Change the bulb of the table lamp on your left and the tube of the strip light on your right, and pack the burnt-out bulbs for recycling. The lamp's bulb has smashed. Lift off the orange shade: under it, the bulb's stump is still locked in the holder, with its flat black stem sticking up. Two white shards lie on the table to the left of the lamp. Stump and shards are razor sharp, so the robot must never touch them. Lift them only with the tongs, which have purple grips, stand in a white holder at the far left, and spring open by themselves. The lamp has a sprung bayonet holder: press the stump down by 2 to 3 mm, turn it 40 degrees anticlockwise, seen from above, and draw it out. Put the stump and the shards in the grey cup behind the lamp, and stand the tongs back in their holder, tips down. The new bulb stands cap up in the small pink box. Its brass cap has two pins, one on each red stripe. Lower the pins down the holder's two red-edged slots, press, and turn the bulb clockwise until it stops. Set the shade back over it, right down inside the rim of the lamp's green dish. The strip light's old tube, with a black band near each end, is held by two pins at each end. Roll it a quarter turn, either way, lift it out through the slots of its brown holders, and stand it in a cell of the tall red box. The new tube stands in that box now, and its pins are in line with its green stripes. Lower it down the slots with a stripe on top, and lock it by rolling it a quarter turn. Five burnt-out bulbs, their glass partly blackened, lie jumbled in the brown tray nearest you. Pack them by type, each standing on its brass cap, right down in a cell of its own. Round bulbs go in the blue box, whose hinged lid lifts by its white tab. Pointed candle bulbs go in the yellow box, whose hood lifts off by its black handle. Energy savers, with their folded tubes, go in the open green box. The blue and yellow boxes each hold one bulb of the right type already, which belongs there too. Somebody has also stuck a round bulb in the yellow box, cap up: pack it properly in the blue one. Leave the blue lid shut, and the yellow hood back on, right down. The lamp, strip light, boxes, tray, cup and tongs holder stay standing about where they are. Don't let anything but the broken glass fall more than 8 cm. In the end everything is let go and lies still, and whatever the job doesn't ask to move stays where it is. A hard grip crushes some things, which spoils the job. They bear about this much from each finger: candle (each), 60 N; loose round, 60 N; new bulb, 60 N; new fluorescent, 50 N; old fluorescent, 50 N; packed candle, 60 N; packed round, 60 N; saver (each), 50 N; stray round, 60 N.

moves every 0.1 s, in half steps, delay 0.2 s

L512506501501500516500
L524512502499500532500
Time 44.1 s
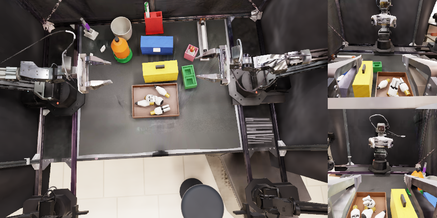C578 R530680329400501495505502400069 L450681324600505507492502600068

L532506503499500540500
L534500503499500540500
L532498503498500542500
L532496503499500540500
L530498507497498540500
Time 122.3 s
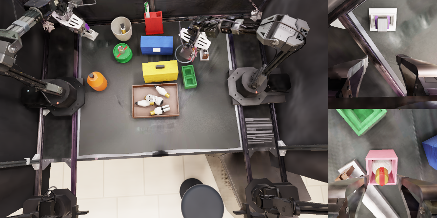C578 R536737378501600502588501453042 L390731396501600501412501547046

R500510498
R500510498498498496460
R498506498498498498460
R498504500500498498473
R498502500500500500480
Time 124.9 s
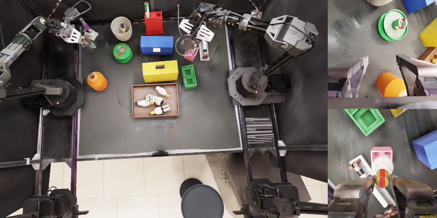C578 R535718376499600500589500454022 L415720372556583505426548547046

R478468504490516525490 L559480469499502470508
R474472502485518531490 L567478468499502466508
R478474502488516527490 L559482473499502470505
R480476502488516527490 L561478473499502470505
R474476498483518529490 L569474474497502464505
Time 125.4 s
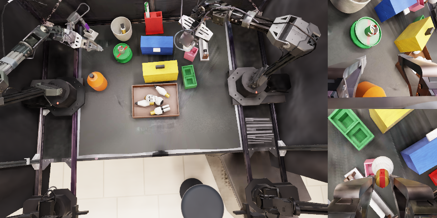C578 R529714375483598490583509446022 L427714366574567506440563549053

R480478500486516525490 L560480477497502470500
R478474502485518529490 L564484481495500469505
R472472500483520533490 L573484486493500465500
R480476502488518525490 L557492487492502473500
R480476502486518525490 L558488497494500471500
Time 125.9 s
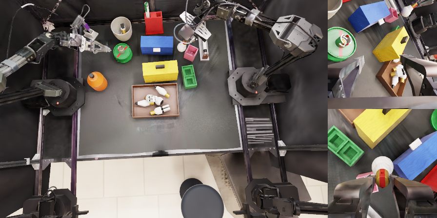C578 R523712373464591481575516436022 L441708362588546507457575550062

R474474498483518531490 L566480506495498467500
R480474502488516525490 L556486501494500473500
R480474504488518525490 L555482509496502474500
R476474500483518529490 L562474521499500468500
R480474502486518527490 L560470521501502470500
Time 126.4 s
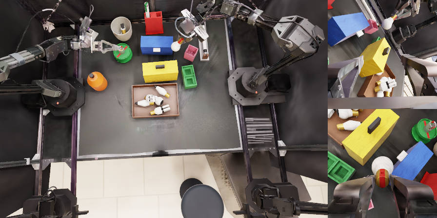C578 R517709372447581476565520427022 L452704363596527507473583549062

R476472504483520529490 L558470521500502472500
R470470501481522533490 L558472523500500472500
R466472503477526536490 L557476519500500474500
R465474505475528536490 L551482512500502480500
R465476505475528536490 L544486506499502486500
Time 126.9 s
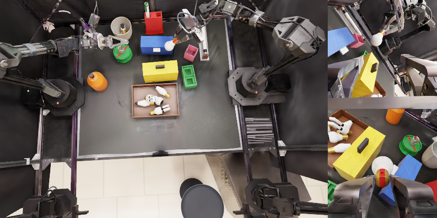C578 R510706371429565473551522417022 L464699367599507508490586550062

R465480505473526536490 L540488497501502492500
R465480507473526536490 L531492495
R466478503473526536490 L518496496
R466476503473526536490 L510498499
R464476499473526536490 L508498501
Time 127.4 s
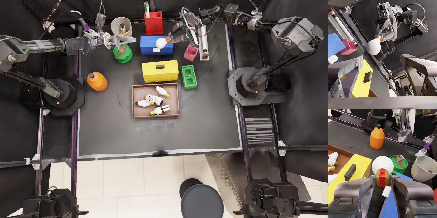C578 R502702371410538478531518407022 L470697368600502508495587549062

R478484498480518522490 L508498501
R482484498482516521490 L508498501
R482482500484514523490 L508498499
R480484498482514523490 L504500498
R488488497487510515490
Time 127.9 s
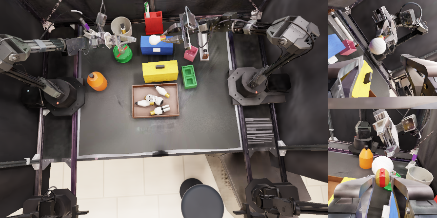C578 R496699371402517487515510402022 L470697368600501507495586550062

R490490497489508513490
R490490497491506513490
R488488495491508515490
R488488495490508517490
R490490495491506515490
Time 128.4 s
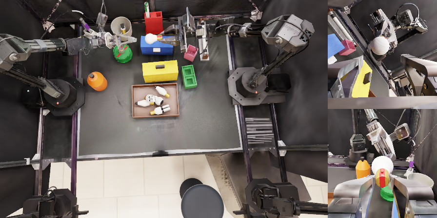C578 R493698370401506492508503400022 L471697368600501507496586550062

R496490498493504509490
R500492498497502506490
R504492500
R504496498
R504494498
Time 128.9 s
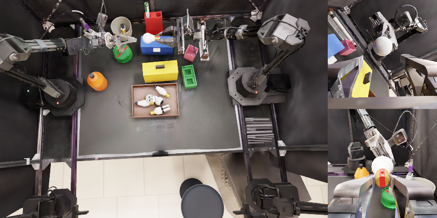C578 R491697370400500494506500400022 L471697368600501507496586550062

R504494498
R504494498
R502494500
R502492500
R500494500
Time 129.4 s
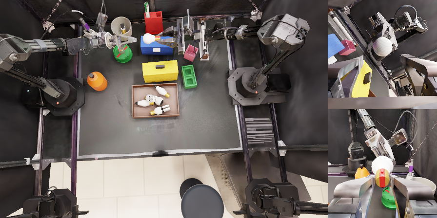C578 R491697369400500494506500400022 L471697368600501507496586550062

R500494502
R500494502
R502496500
hold
hold
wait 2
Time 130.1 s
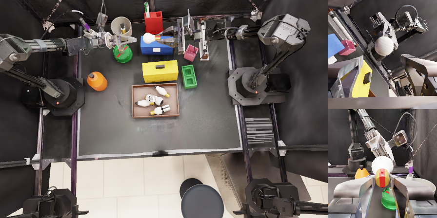C578 R492697369400499494506500400022 L471697368600501507496586550062

L504492498502504502500
L506484495506508505500
L522492502502504504500
L535496509500500502500
L530502507
L530504503
L530502505
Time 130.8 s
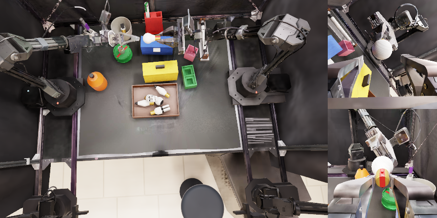C578 R492697369400499494506500400022 L475696368600503504496586551062

L530502503
L520502500
L516500501
L516502501
L518502502
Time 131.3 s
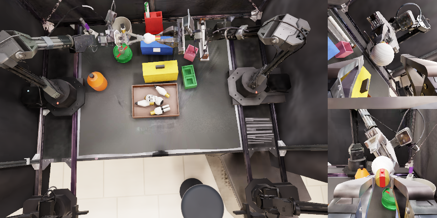C578 R492697369400499494506500400022 L480696369600503505495586551062

L516502499
L514502501
L516502501
L512500501
L506500499
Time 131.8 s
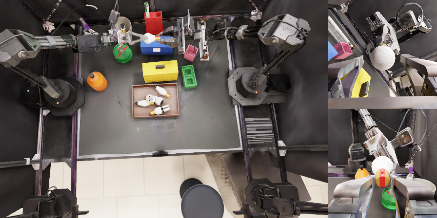C578 R492697369400499494506500400022 L484696369600503505495586551062

hold
hold
hold
L500502500500500500460
L500502500500498500460
L500502500498500500460
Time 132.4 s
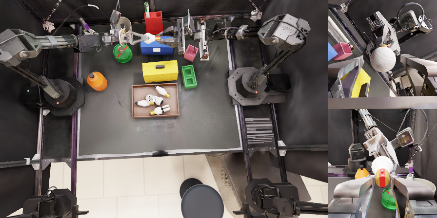C578 R492697369400499494506500400022 L484696369600503505495586551049

L500502500500500500460
L500502498498500500460
L500502498498500500460
hold
hold
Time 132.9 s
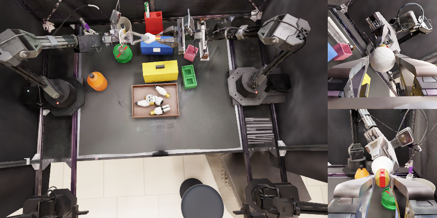C578 R492697369400499494506500400022 L485696369600503505495586550042

hold
hold
hold
hold
R500500500500500500520
R500500498500500500520
R498500500500500500516
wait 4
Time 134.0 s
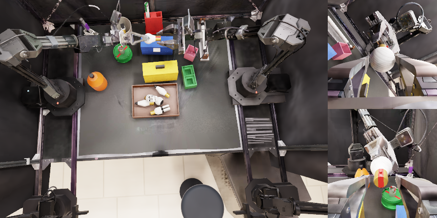C578 R492697370400499495505500400040 L485696369600503505495587550042

R528494496502498500500 L484500497502500502490
R557486491504496500500 L473498488504502504490
R551488496 L477492492
R554498507499502492500 L476492502499496506490
R560506505495506484500 L475496508495492514490
R563508509492512471500 L469502513492486523490
R557512513491516463500 L464508517489482531490
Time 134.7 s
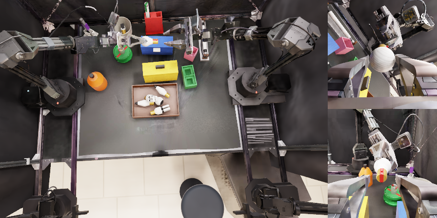C578 R502694368400502493507501400040 L481698367600509504490587548042

R549508516493518461500 L464504519489480535490
R546506520495520461500 L466500519489480535490
R546508520493520459500 L466498521491480535490
R546506522495520459500 L470494520493482536490
R544502524497518460500 L470496520495482536490
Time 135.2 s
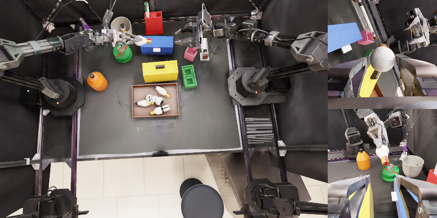C578 R514695368404529503494490401040 L473702370592537515460587530042

R542498522499518460500 L470496522497482536490
R542498524499518460500 L470496522497484536490
R540496520501516460500 L470494524499486538490
R542496520499514460500 L468494525499486538490
R542496520499514460500 L468496525497486538490
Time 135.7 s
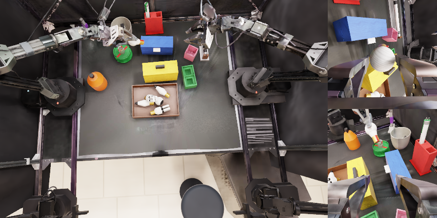C578 R524695371418557512476486404040 L465707372574565519433574508042

R540500520497514460500 L468496523497486536490
R538502519495514459500 L470500524493486538490
R539504517493514459500 L472502524491486537490
R538504519493516459500 L472504524489484535490
R539500517493516459500 L472504522489482535490
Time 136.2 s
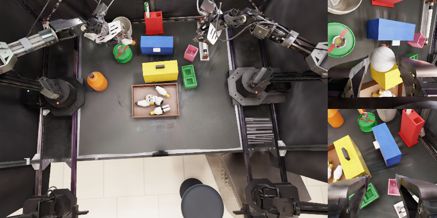C578 R535696372441580515461488409040 L456710375548586519414550492042

R539498517493516461500 L474504522489482535490
R537496515491516461500 L474504520487484535490
R537496515491516461500 L474504520487484535490
R537502509489516461500 L474510520487484535490
R534504505489514463500 L478514520489484531490
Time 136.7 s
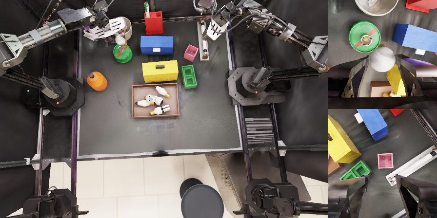C578 R546697373470595513447495415040 L448713377518598510405520475042

R522504506492510475500 L488508517494488520490
R505502506497504488500 L492508517497492514490
R493500509 L496508518499492510490
R491500511 L496506518499492508490
R489498511 L501504516
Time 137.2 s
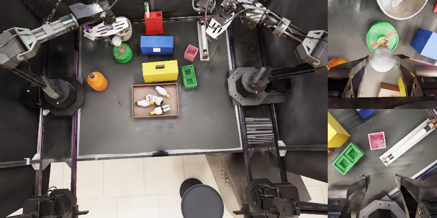C578 R552698372488599507442499419040 L444718377499600502406500467042

R489498511 L505506514
R491500509 L507506515505496494490
R494500505 L507508513503496494490
R498500502 L505510508
L501508508
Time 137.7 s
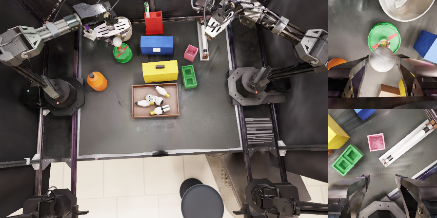C578 R551698373488599508442499419040 L444720378498600501406499465042

L501504508
L499500508
L499498508
L499498508
L501498508
L499498508
L499498506
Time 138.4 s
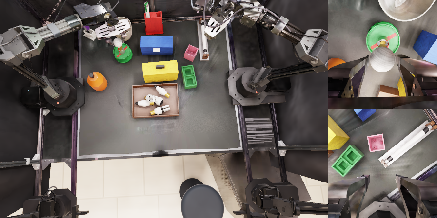C578 R551698373488599508442499419040 L444722378499600500406499465042

L500498504
hold
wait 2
L498504498
L498510496
L500508498
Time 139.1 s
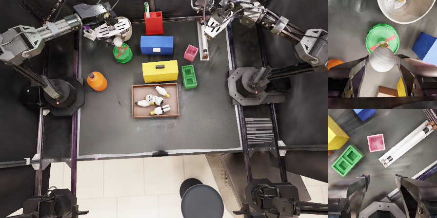C578 R551698373488599508442499419040 L444722378499600501407499464042

hold
L500506498
L500510498
L500512498
L502514498
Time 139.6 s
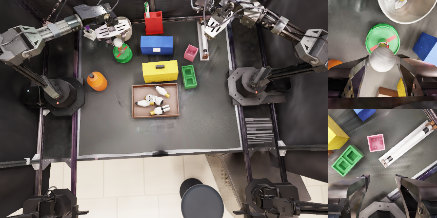C578 R551698373488599508442499419040 L444723378499600502407500464042

L502516498
L502518500
L500514498
L500510500
L500506500
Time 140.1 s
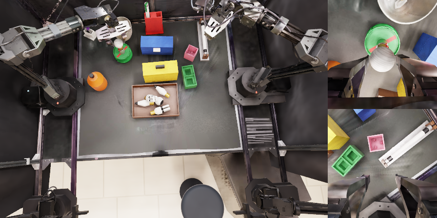C578 R551698373487599508442499419040 L444725378500600502407500464042

L500506500
L500506500
L500506500
L500504500
hold
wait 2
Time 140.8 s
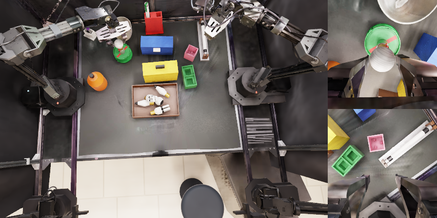C578 R551698373487599508442499419040 L444726378499600501407500464042

hold
L500506502
L500512502
L500516500
L500516500
L500514500
L500512500
L500508500
L500504500
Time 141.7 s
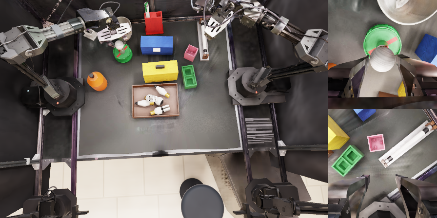C578 R551698373487599508442499419040 L444729378499600502407500464042

L500502500500516500490
L500500500500530500490
L500498500500538500490
L500498500500538500490
L500496500502538498490
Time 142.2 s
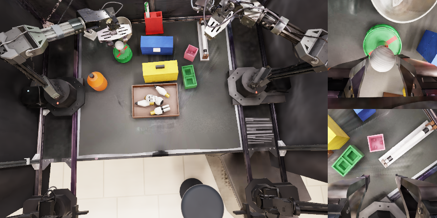C578 R551698373487599508442499419040 L444730378499600502403499476042

L500496500502538498490
L500494500502538498490
L502492498500538498490
L500494498500538498490
L502492498500536498490
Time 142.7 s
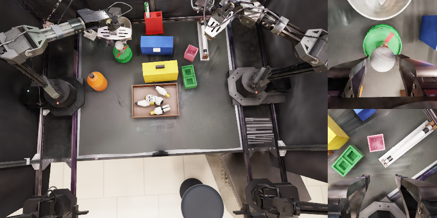C578 R551698373487599508442499419040 L444730378499600502401499510042

L502490498500530496490
L502492496500526496490
L502492498500522496490
L502492498500522496490
L500496498500522498490
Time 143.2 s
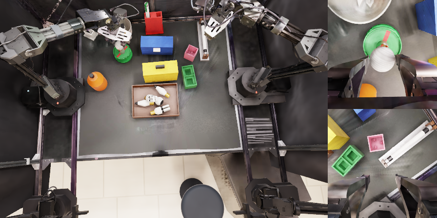C578 R551698373487599508442499419040 L444730378500600502406499534042

L500502500500522500490
L498502498500514500490
L498502498500506502490
hold
hold
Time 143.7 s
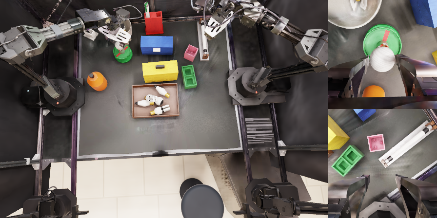C578 R551698373487599508442499419040 L445730379501600502411500545042

hold
hold
L500500498500502500515
L500500498500502500515
L500500498500502500513
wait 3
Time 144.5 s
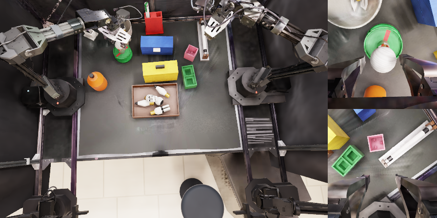C578 R551698373487599508442499419040 L444730379500600502412499547056

hold
L504468502
L508436505500500496500
L506422501503502494500
L502420496505504494500
L482446474504512496500
L466466453502522498500
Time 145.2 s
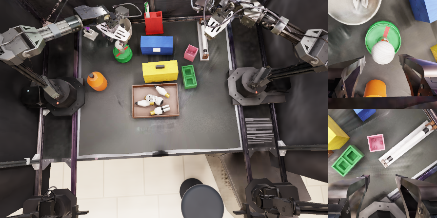C578 R551698373487599508442499419040 L443722377499600500412499547056

L472482457502518498500
L468486453502520498500
L461488444500524498500
L457486440502526498500
L457488436500528498490
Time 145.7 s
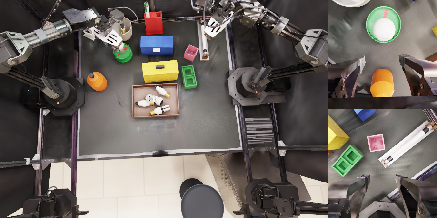C578 R551698373487599508442499419040 L436718368499600501420499561056

L456488434500530500490
L455488436500528500494
L454490434500528500495
L452492434500530500500
L455494438500528500500
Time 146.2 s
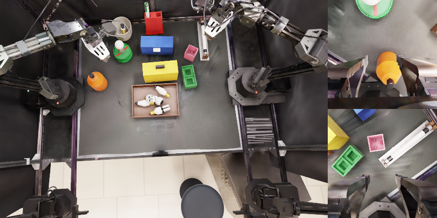C578 R551698373487599508442499419040 L426716354500600501436499577045

L459494442500524500500
L464496451500522502500
L470496457500520502500
L478500472500512502500
L484504479500510502500
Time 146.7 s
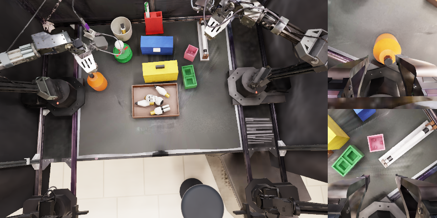C578 R551698373487599508442499419040 L417714342501600501452500587043

L484506481500508502500
L486508481500510502500
L491506485500506502500
L495510492
L498514498
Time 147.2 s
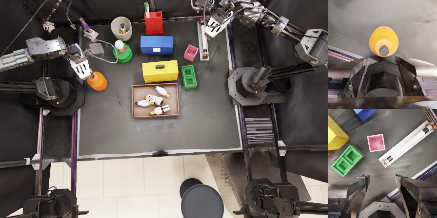C578 R551698373487599508442499419040 L414715337501600501457499590043

L500518498
L502520500
L502516500
L502510500
L500508500
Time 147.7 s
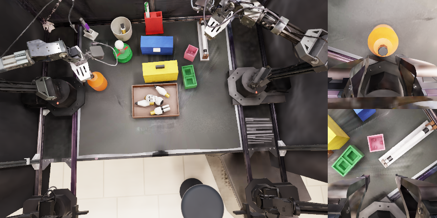C578 R551698373487599508442499419040 L414717337501600501458499591043

L500506500
L500506500
L502504500
hold
hold
hold
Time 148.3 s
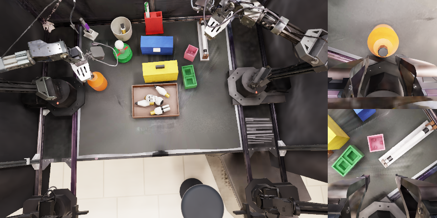C578 R551698373487599508442499419040 L414718337500600501458499591043

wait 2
L502514502
L502524502
L500526500
L498526500
L496524500
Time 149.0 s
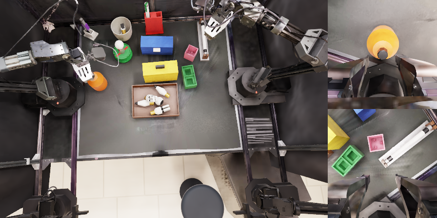C578 R551698373487599508442499419040 L414721337500600501458499591043

L496522500
L498520500
L498514500
L496514500
L496518500
